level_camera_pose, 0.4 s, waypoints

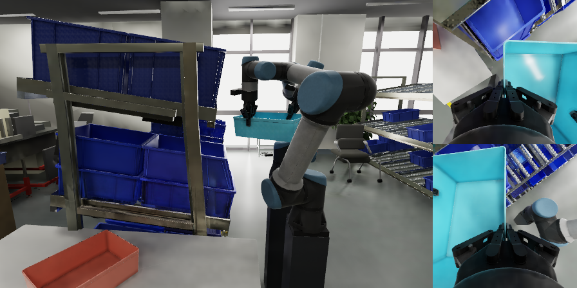R 387 152 1304, -35 92 18, 61 8 79, 4. L 159 159 1190, 3 99 14, 61 -12 79, 3. Camera 718, 0 22 98, 100 0 0
R597538576465592518561508579004 L540540548503599514561488579003

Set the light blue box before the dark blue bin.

R600535591466592519563508577000 L542537564503599514563487577000
